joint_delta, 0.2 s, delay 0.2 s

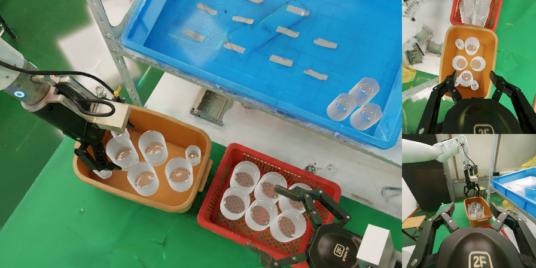R joints 64 -35 -22 71 -39 -84 8, 359 -59 358, 16 98 -13, 98 -17 -6, 95. L joints -123 42 76 -56 76 95 -20, 425 236 192, 7 -41 -91, -99 -17 0, 91. Camera 248 -7 886, 36 13 -92, 35 -94 0

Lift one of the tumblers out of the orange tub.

L481559580532542476495499
